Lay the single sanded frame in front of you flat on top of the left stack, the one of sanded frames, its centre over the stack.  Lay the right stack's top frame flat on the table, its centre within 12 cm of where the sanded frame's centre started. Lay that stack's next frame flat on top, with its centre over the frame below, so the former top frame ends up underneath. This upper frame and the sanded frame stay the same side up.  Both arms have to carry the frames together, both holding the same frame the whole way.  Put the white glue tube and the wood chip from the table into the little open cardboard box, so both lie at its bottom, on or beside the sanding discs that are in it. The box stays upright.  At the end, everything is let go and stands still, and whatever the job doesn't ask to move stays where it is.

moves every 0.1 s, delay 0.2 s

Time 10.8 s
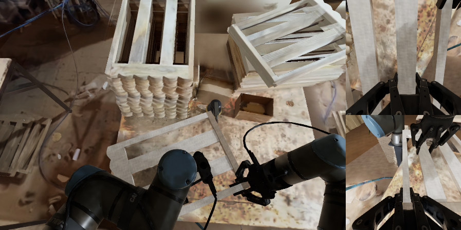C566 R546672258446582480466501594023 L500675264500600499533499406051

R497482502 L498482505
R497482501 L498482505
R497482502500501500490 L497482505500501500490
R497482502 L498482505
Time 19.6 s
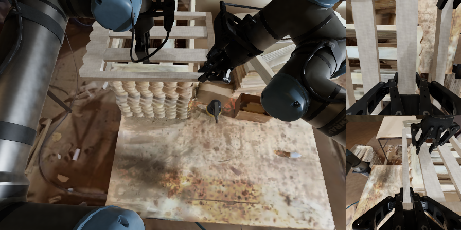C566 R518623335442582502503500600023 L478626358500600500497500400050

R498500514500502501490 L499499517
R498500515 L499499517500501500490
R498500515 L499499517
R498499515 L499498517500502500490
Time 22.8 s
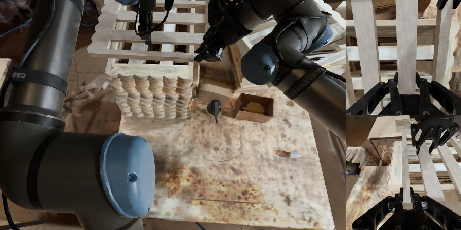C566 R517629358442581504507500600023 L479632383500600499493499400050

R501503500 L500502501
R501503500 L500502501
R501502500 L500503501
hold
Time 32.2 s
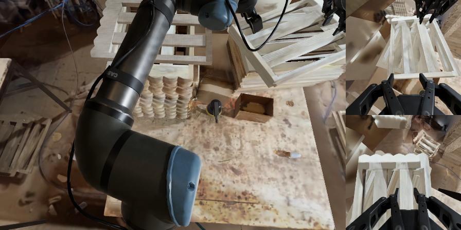C566 R637630387527595512539500408047 L571626389549584523537503407074

L500503501
hold
L499502501
L499502501
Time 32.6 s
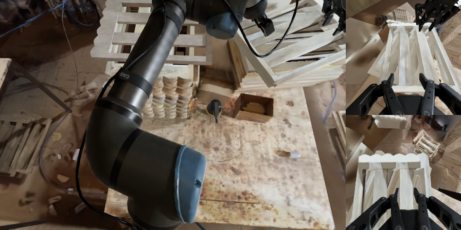C566 R637630387527595512539500408047 L577628389554581522539500408074

L499502501
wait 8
R500505500500500500526 L500504500
R500509500500500500526 L500509500
R500513499500500500525 L500513500
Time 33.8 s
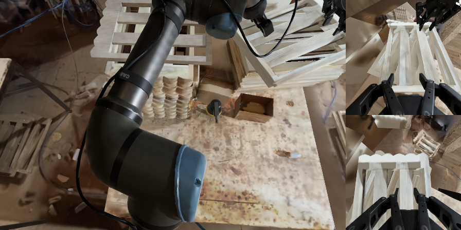C566 R637630387527595512539500408047 L577629389553582522539499408074

R500513499500500500513 L500512500
R500511499 L500510499
R500510500 L500508499
R500509500 L500507499
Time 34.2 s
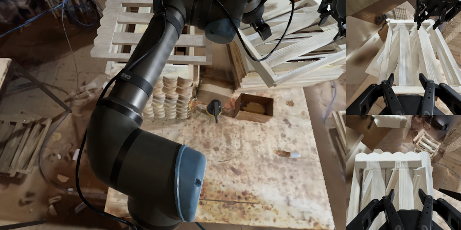C566 R637634387527595512539500408073 L577634389553582522539499408074

R500509500 L500506500
R500508500 L500505500
R500508500 L500505500
R500507499 L500505499
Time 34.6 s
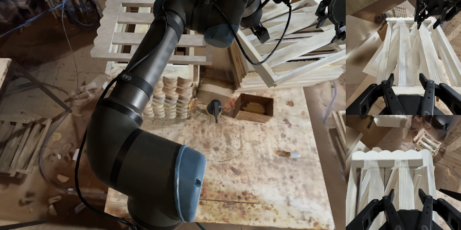C566 R637636387527595512539500408073 L577637389553582522539499408074

R500506499 L500505499
R500506500 L500504499
R500506500 L500502500
R500506500 L500503500
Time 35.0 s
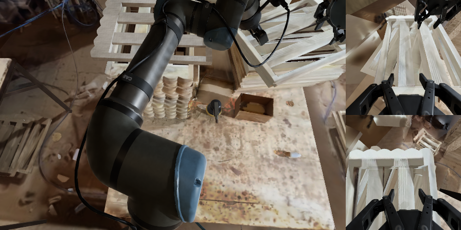C566 R637639387527595512539500408073 L577639389553582522539499408074

R500505499 L500502500
R500504500 L500503499
R500504500 L500503499
R500504500 L500503499
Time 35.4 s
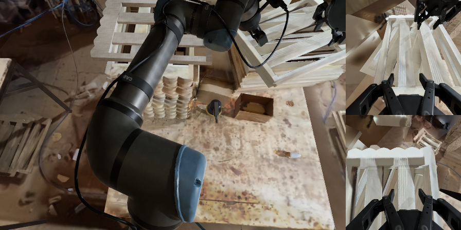C566 R637640387527595512539500408073 L577640389553582522539499408074

R500504500 L500501500
R500504500 L500501500
R500504500 L500501500
R500505500 L500502500
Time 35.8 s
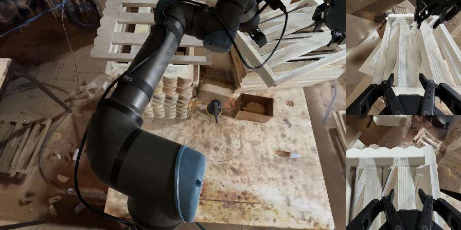C566 R637641387527595512539500408073 L577642389553582522539499408074

R500504499 L500503499
R500504500 L500503499
R500504499 L500503499
R500504500 L500502500
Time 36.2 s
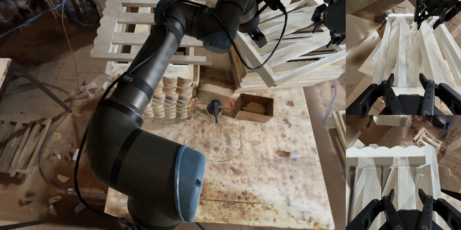C566 R637642387527595512539500408073 L577642389553582522539499408074

R500504499
R500502500
R500502500
hold
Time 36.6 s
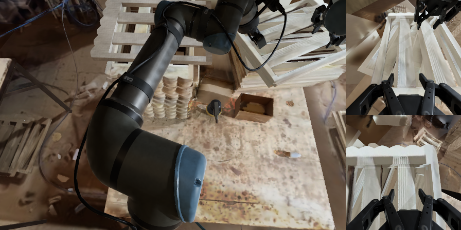C566 R637643387527595512539500408073 L577643389553582522539500408074

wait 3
R500500500500500500460 L500499500500500500460
R500499500500500500460 L500497500500500500460
R500498500500500500460 L500496500500500500460
R500496500500500500460 L500495500500500500460
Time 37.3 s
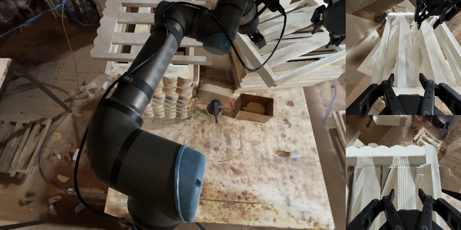C566 R637643387527595512539500408064 L577643389553582522539499408066

R500494500500500500460 L500493500500500500460
R499491500500500500460 L500490500500500500460
R499488496500500500460 L500487496501500500460
R499487493 L500486492
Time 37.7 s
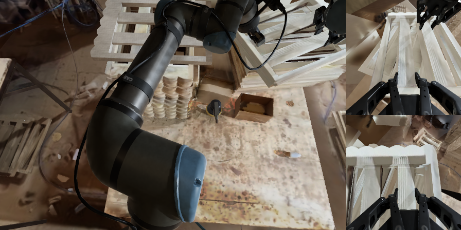C566 R637641387527595512539500408050 L577642389553582522539499408050

R499486490 L499485490
R500487490 L500486491
R499491488 L500490488
R499495485 L499494486
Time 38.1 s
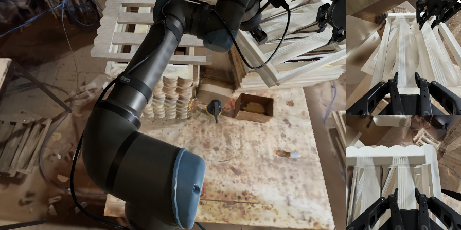C566 R637637384527595512539500408050 L577638387553581523539500408050

R498497483 L498496484
R499497483 L499496484
R498497483 L498497485
R498498483 L498497485500501500490
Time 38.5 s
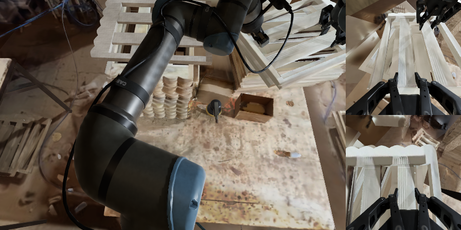C566 R636636379527595512539500408050 L577636382553581522539500408050

R498498483500501500490 L498497486
R498498483 L498498486
R498498484 L498498486
R497499483500501500490 L498498485500501500490
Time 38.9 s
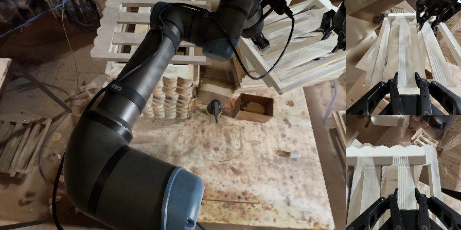C566 R635636373527595511539500408050 L576636376554582522538499408050

R497498483 L498498486
R497498483500502500490 L498498486
R497498484 L498498486501501500490
R497499483 L497498486
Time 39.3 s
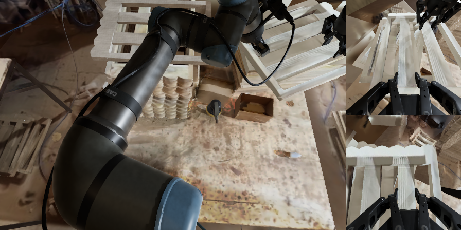C566 R635636367528595511537500407050 L575636371554582521537499407050

R497499483501501500490 L497498486500502500490
R497499483 L497497486
R496498483500502500490 L497497487
R496498484 L497498486500501500490
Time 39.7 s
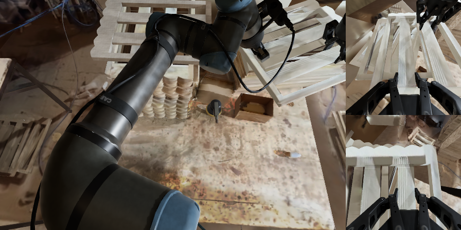C566 R633636362528595511536500407050 L574636366554582520536500407050

R496498483 L497498486
R496499483500501500490 L497498486501502500490
R496499483 L497498486
R496499483501501500490 L497498487
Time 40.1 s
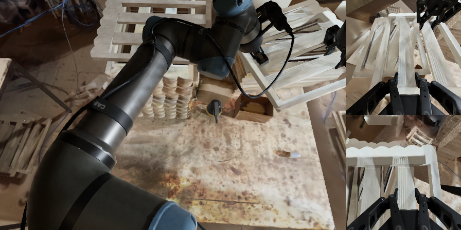C566 R632636356528595510534500406050 L572636361554582519534499406050

R496499483501501500490 L497498486500501500490
R496498484 L496498487
R495499484500501500490 L496498487500502500490
R495499484 L496498487
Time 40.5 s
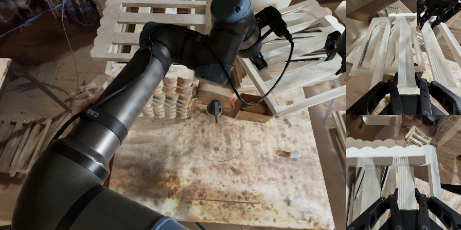C566 R631636350528595510533500406050 L571636356555582519533500406050

R495499483500502500490 L496498487
R495499483 L495498486500501500490
R494499483 L495498487
R494499483500501501490 L495498486500502500490
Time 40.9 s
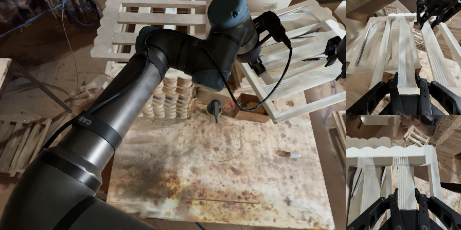C566 R629636344529595509531500405050 L569636352555582518531499405050

R494499484 L495498487
R494499484500501500490 L495499487501502500490
R494499484500501500490 L495499487
R494499484 L495499487501502500490
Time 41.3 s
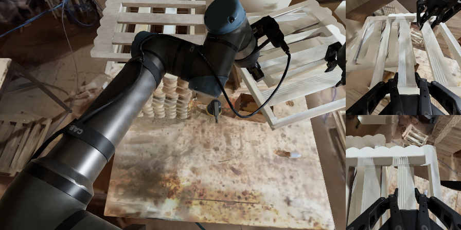C566 R627636339528596509530500405050 L568635347555582517530499405050

R494499484500502500490 L495498487
R493499484 L494498487
R493499484 L494498487500501499490
R493499484500501500490 L494498488
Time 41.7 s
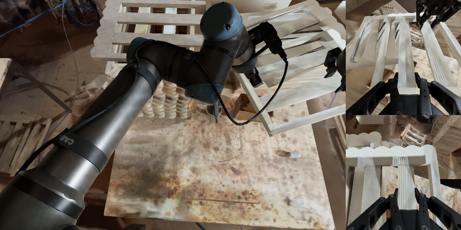C566 R625636333529595508528500404050 L565636343555582516528500404050

R493499484 L494498488500502500490
R493499484 L494498488
R492500484500501501490 L493499488
R492500484 L493499488500501500490
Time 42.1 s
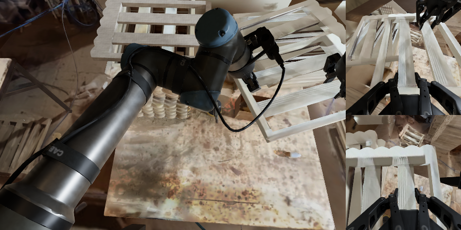C566 R622635328529595508527500404050 L563635338556581515527500404050

R491499484500502501490 L493499488
R492499484 L493498488500502499490
R491499484 L493499488
R492499485500501500490 L493498488
